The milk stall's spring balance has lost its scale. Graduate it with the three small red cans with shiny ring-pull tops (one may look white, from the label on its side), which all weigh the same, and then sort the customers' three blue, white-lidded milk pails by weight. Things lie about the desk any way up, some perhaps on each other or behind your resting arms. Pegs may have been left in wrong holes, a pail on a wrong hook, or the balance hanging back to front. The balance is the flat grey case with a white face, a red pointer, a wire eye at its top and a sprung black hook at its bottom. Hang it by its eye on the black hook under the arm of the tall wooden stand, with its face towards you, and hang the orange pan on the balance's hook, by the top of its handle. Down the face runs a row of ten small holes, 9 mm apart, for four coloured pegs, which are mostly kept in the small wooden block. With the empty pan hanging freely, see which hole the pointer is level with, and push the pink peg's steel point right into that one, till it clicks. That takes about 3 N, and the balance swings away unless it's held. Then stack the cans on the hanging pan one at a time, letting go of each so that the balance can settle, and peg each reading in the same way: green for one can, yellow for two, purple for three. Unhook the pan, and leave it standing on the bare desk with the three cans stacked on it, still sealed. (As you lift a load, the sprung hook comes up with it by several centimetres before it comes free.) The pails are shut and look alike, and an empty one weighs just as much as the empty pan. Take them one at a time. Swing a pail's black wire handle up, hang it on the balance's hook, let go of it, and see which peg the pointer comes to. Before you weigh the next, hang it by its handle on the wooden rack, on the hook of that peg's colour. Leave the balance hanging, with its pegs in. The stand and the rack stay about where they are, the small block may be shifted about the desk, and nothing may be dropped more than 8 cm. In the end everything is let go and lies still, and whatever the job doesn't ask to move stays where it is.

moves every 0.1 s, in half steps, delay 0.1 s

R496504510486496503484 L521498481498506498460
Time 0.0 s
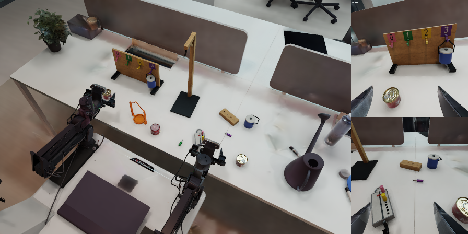C553 R545772414538526589592504460088 L410760492530511595593516468088

R491508518472492505484 L542496462494510498460
R491498522472490503491 L548496450492510498460
R495494522476492501500 L544496450492508496472
R495498520476492501500 L540498454492506496484
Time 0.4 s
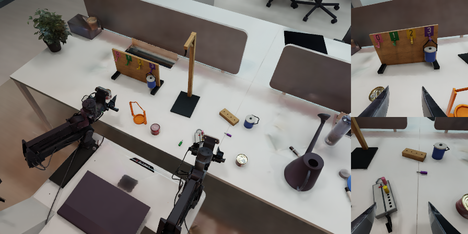C553 R544775416532544584593501464072 L420760484540514591590514458037

R493500518476492501500 L542502456494506496495
R491504516474492503500 L544506454494506494500
R491506516472492503500 L544504454494506492500
R493506514472492503500 L544510456492506492500
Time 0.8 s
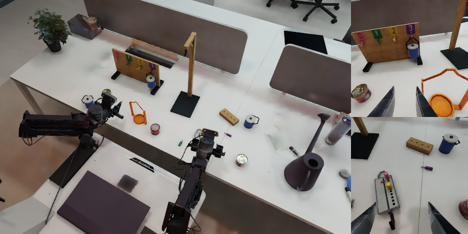C553 R542775419526558577595498469072 L430762474547517586586513450027

R493506514472492505500 L544514456492508490500
R491506514474492505500 L546514456493508488500
R491506514474492503500 L546520458492508490500
R491508514472492503500 L546526458492508490500
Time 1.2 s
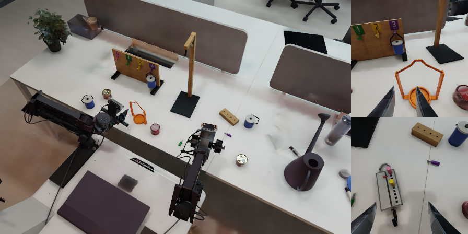C553 R541777423521572566597496474072 L439766465554520582582510443027

R491506514472492505500 L546526458492508490500
R489508514466490507500 L544526458490508490500
R487510515464488506500 L542524462490506490500
R492508508474492503500 L529510475492504490500
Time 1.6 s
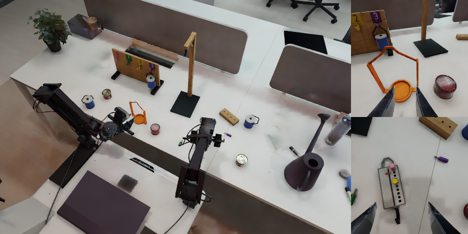C553 R539778427513586549598495482072 L449774455561523576577506437027

R490508508472492505500 L512498491496500490500
R489508514464490506500 L502494498498498494500
R487510515458488508500
R485512511456486508500
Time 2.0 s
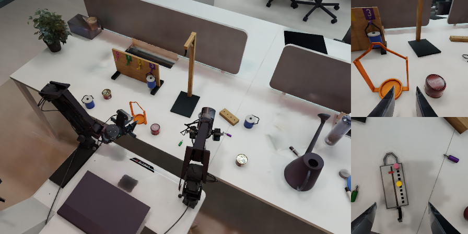C553 R538780430509594533599495487072 L450774454562522575577501436027

R488508501470490505500
R490506498474492505500
R490502502474492505500
R490504504474492505500
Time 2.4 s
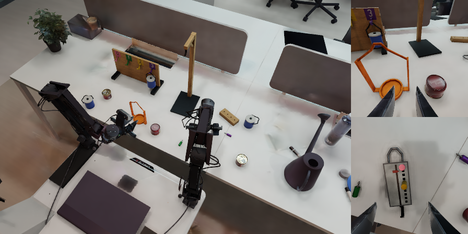C553 R536781433504599515600497493072 L450773454562522576577501437027

R492502496480494503500
R494502496480494503500
R492502500478494503500
R490504502476494505500
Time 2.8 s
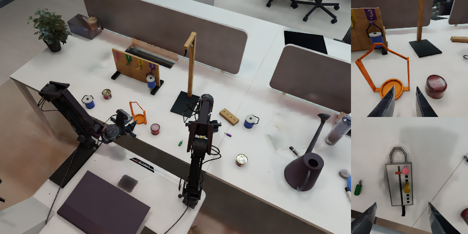C553 R535782435502600502600498497072 L450773454561522576577502437027

R492502496480494505500
R494498492488496503500
R494496490494498502500
R496496492
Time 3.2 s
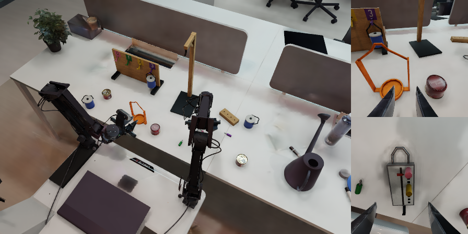C553 R535783436500600493600500500072 L450773454561522576577502437027

R496496492
R496496492
R498498494
R498498496
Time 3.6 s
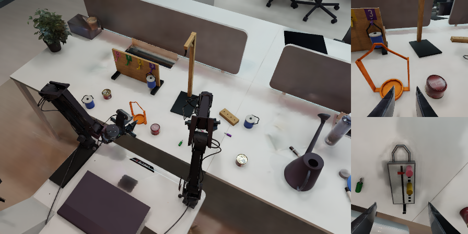C553 R534783435500600492600500500072 L450773454561522576577502437027

hold
hold
R498528498 L513504513
R496558498504498502500 L525508523500498498500
R496554502 L525506517
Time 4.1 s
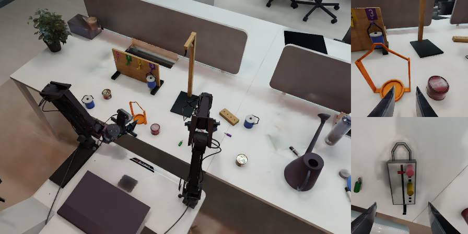C553 R534786434500600491600500500072 L451774456560522577578502438027

R498548508 L529504521500502496500
R500546506 L531506527
R500546502 L533504527
R500538504 L529500521
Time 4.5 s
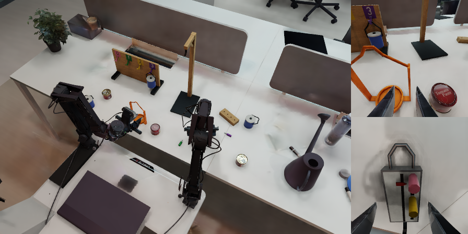C553 R534795434499600493600501501072 L456776461559522578580502439027

R500528504 L521500513500502496500
R500516502 L518500509
R500508502 L516500511
R500504500 L514500511
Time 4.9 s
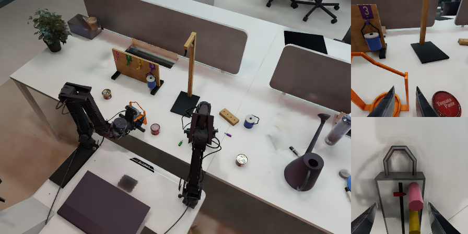C553 R534799434499600494600501501072 L459777465559521578580501440027

R500504500 L514502509
R500506500 L514502509
R500504500 L514500509
R500504500 L510498506
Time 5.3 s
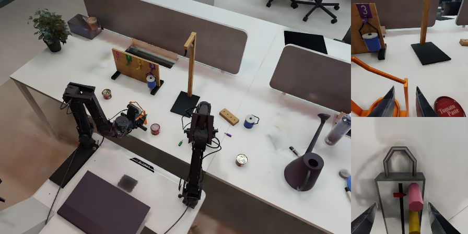C553 R534799434499600494600501501072 L461777467558521578580501440027

L506500500
L504500498
L504498498
L504498498
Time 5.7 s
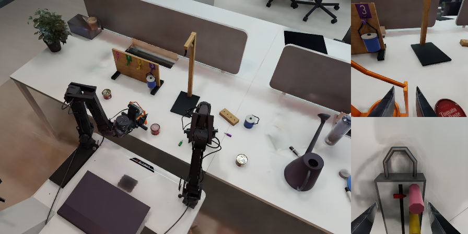C553 R534799434499600494600501501072 L462778468559521578580501440027

L504498498
hold
hold
R500500500500500500460 L500500500500502500474
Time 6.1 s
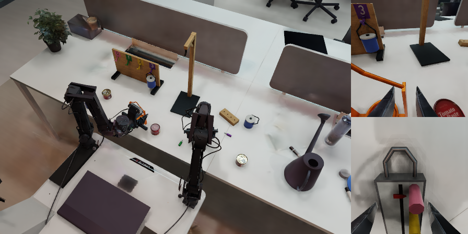C553 R534799434499600494600501501072 L462777467560521577579501439027

R500500500500500500460 L500500500500502500474
R500500500500500500460 L500500500500500500488
R500500500500500500460
R500500500500500500460
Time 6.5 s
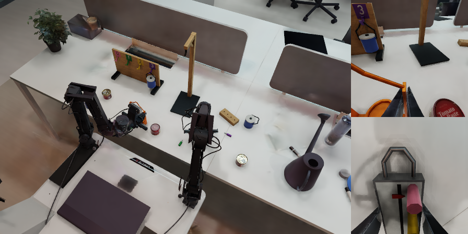C553 R534799434499600494600501501052 L462777467560521577579501438004

R500500500500500500460
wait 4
R498470502502500498490 L498468504
R496440506506502498490 L496436506
R489418522520504495490 L484422535498490502498
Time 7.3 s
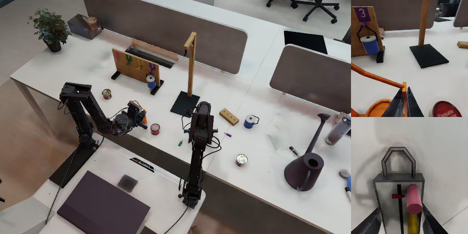C553 R533797435500600494600501501052 L462773468560520577579499439004

R483416531532508493490 L471428565500484508498
R480422539538510492490 L465432579500482510498
R482428543542512490490 L469430577498484510498
R484430545542512490490 L471426575498484508498
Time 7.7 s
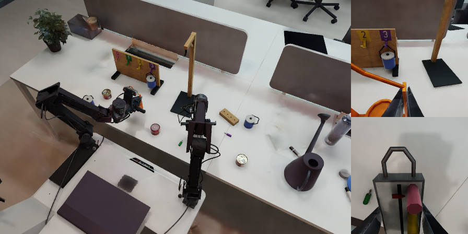C553 R529781441503599516600497498052 L456754483548521585587499451004

R484428547542512490490 L471426575498486506498
R484426549544512490490 L475436567498488504498
R484426549546512490490 L480442555500490504498
R484424549546512490490 L491468530
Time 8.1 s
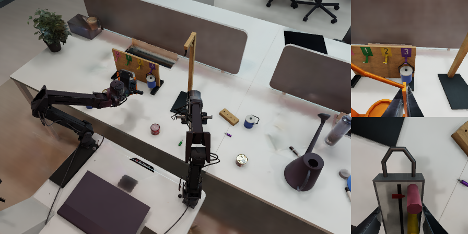C553 R525771447509593537600493493052 L450742496538522590592500461004

R486420551546514492490 L502490508
R486418551548514492490 L506502498
R486416551548514492490 L506498498
R486414551550514490490 L506496498
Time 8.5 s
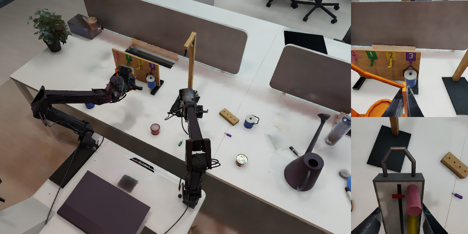C553 R521760455516580558599491486052 L449740498536523590593501463004

R486412551550514492490 L506496498
R488410552550514492490 L504496500
R488406550552514492490 L502496500
R486404547552514492490
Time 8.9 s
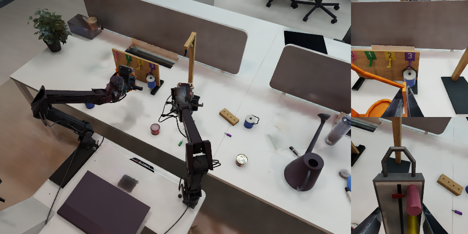C553 R516749464523562575597489479052 L450740498537523590592501462004

R486402545552514494490
R488402546554514494490
R488406544552514494490
R495430530536512496490
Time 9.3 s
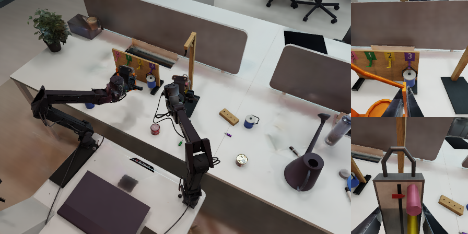C553 R512736472530538588595491472052 L450740498537523590592501461004

R495434524532510497490
R495432522532510497490
R493426524536510498490
R497434516530508499490
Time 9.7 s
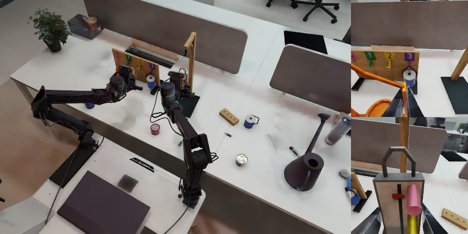C553 R510729477534524591594492467052 L450740498537523590592501461004

R501442512526508501490
R500446510524506501490
R500448510524506503490
R500450508522506503490
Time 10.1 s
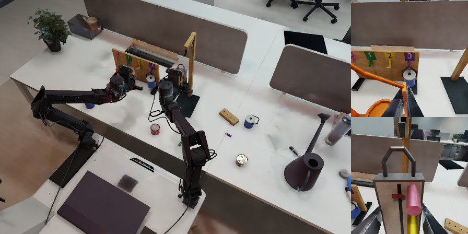C553 R508724480536514592593493465052 L450740498537523590592501461004

R500452506520506503490
R500454506520504503490
R500454506520504503490
R502458502518504503490
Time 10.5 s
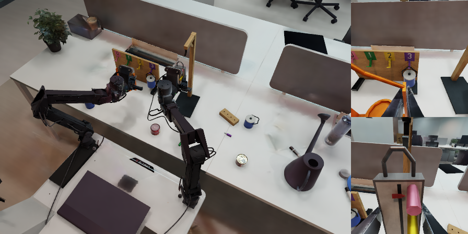C553 R508722481537508593593494463052 L450740498537523590592501461004

R502462500514504503490
R502466498512504505490
R504470498512504505490
R504472496512504505490
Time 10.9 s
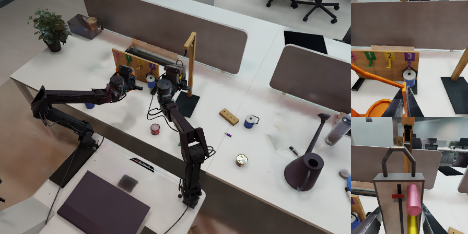C553 R507720482537506593593494463052 L450740498537523590592501461004

R504470496512502505490
R502478498508502502490
R502484498
R502490498
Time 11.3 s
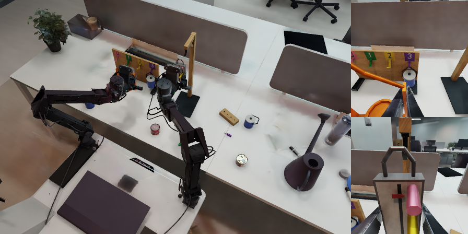C553 R508718482539503592592497462052 L450740498537523590592501461004

R500494498
R500496498
hold
hold
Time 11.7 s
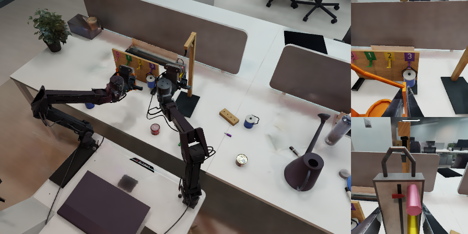C553 R508717482539502592592497461052 L450740498537523590592501461004

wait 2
R511500521
R520502537
R518508537
R511516532
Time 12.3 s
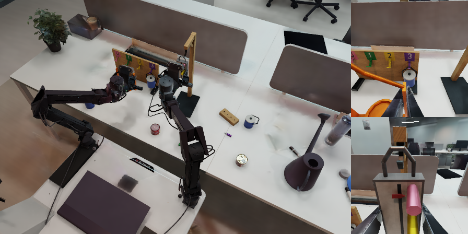C553 R511716485540501592592498460052 L450740498537523590592501461004

R505512530
R507512528
R507512524
R503514518
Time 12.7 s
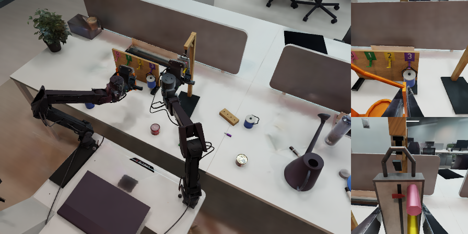C553 R513717490540502592592497460052 L450740498537523590592501461004

R501518514
R499520512
R500520510
R500520508
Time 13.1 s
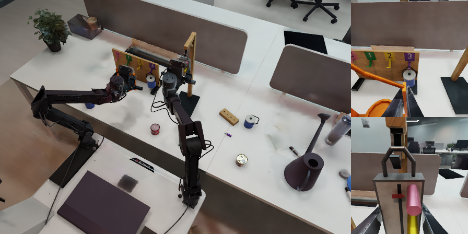C553 R513718492540502592592498460052 L450740498537523590592501461004

R500518508
R500514506
R500512504
R498512504
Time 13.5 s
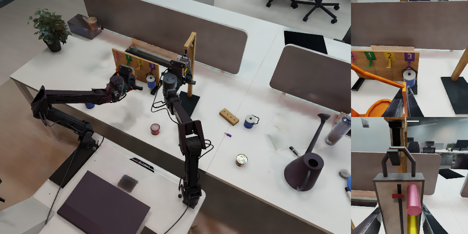C553 R514720493540501592592498460052 L450740498537523590592501461004

R498512504
R498512504
R498510502
R500506502
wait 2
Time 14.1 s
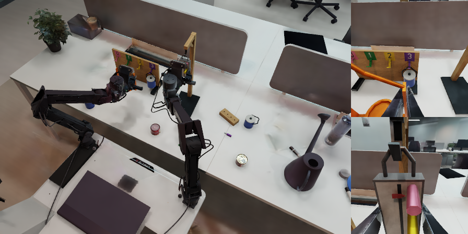C553 R513721493539502592592497461052 L450740498537523590592501461004

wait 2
R500500500500500500519
R500500500500500500519
R500500500500500500515
R500506500
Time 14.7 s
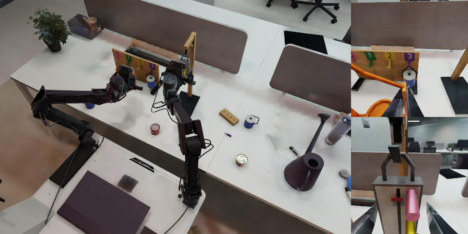C553 R514720493539501592592498461068 L450740498537523590592501461004

R500506500
R500504500
R500504500
R500504500
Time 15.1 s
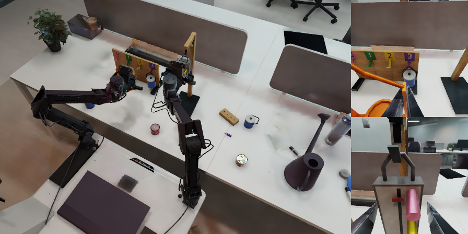C553 R513720493539501592592498461069 L450740498537523590592501461004

hold
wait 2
R489502472
R478502443
R480494451
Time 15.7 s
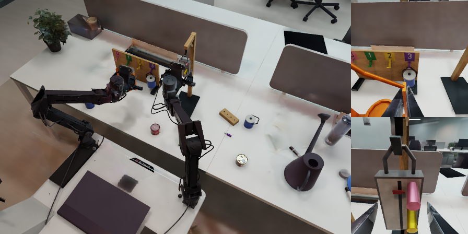C553 R512722490538503592592497462069 L450740498537523590592501461004

R512508462496494500500
R536534464486486499500
R535538468484484499500
R535542481484480497500 L520504493
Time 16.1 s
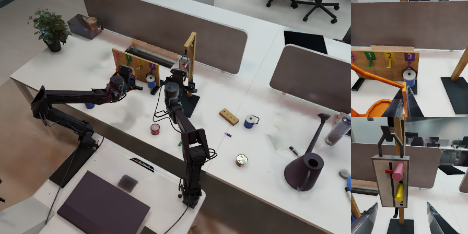C553 R515725482534508594594495466069 L450740498537523590592501461004

R540550490482476497500 L543506486
R546550492482478497500 L549508484
R542546492482478497500 L553508484
R540546494482476495500 L561508483
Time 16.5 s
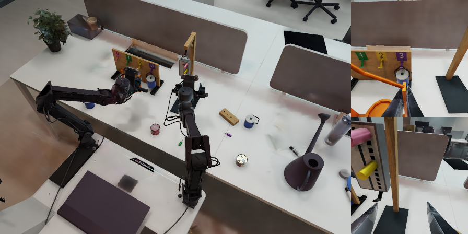C553 R524734479522518596598493479069 L458741495538523589592502460004

R540548492482476495500 L567510479
R524532493488484495500 L541506488
R524532495488482495500 L541508488
R534538493484480495500 L553510484
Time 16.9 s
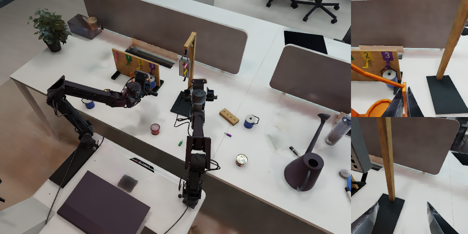C553 R532741478511528596599490492069 L469743492539522589592502460004

R548550492480478495500 L567514477
R526536495486484497500 L541508486
R524532497488482497500 L541508488
R534536497486478495500 L553510484
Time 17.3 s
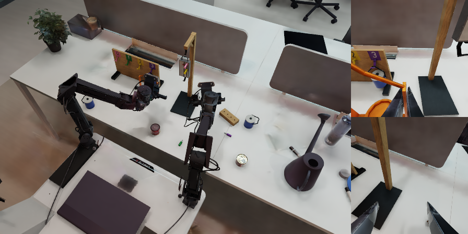C553 R539749476501537593599490503069 L481744488539522590592502460004

R546548492482478495500 L567516477
R526536493488484495500 L541512486
R524534495488482495500 L539510488
R534536495486478495500 L551510484
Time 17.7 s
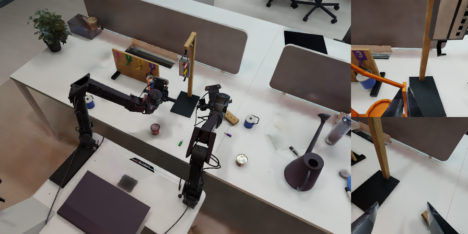C553 R547756475492545589598490514069 L492746485539522590592501460004

R546548490482476497500 L565518477
R526536491486482497500 L539516484
R522534493488482497500 L537514486
R530538493486478497500 L551514484500494504498
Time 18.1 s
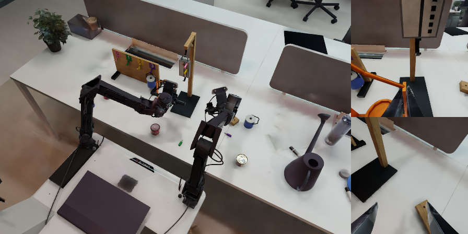C553 R555763474483553583596490526069 L503748481539522590592501460004

R545550488482476497500 L565520477
R526538489486482497500 L539518484
R522538489486480499500 L528514489
R534542491486476499500 L534510489
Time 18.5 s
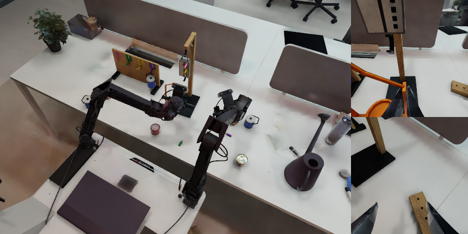C553 R563770472476561575593492536069 L514750478538522590592501460004

R543552486482476499500 L541514486
R543554482480474499500 L521514489
R535548483482474499500 L500508498
R525542485484476501500 L492504504
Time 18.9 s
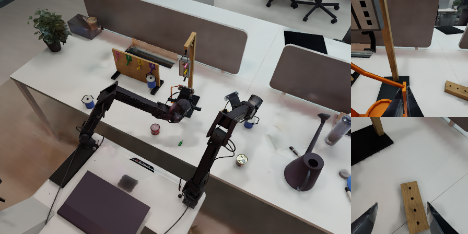C553 R574780471467570563586496551069 L521751476538522590592501460004

R519534485488482501500 L492504502
R515526489490484502500 L492504502
R512522491492488502500 L494504502
R509520488492490502500 L496502502
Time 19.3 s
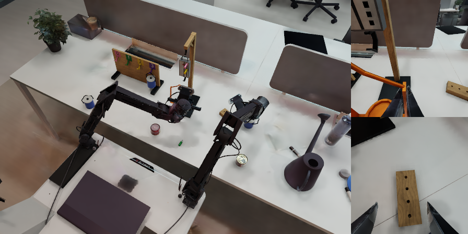C553 R579785470462574556582498558069 L520751476537522590592502462004

R506518490492492502500
R506514490492492502500
R504514492494492502500
R504514490494494502500
